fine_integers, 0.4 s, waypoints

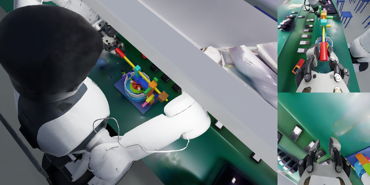R 413 -358 127, -14 -36 -92, -73 67 -15, 30. L 354 120 301, 0 -92 -38, -100 0 0, 23. Camera 54 -318 1131, 24 25 -94, 71 -70 0
41264,-35837,12740,11102,-26141,4112,2993,35350,11988,30086,14893,-14964,9986,2329

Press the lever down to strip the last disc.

41242,-35825,12723,11093,-26147,4106,3030,35328,12116,25139,13520,-13489,11122,12
